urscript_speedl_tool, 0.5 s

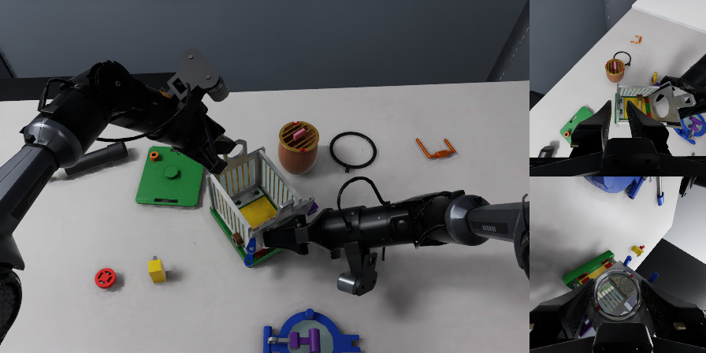R 35 634 343, -83 53 15, -54 -70 -47, 78. L -65 528 452, 55 75 37, 55 0 -83, 25. Camera 719, 0 81 59, 100 0 0

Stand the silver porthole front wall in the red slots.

speedl(in_tool([0.005, -0.007, 0.005, 0.00, 0.01, -0.02]), a=5) # right
rq_move(159) # right
speedl(in_tool([0.000, 0.000, 0.000, 0.00, 0.00, 0.00]), a=5) # left
rq_move(192) # left
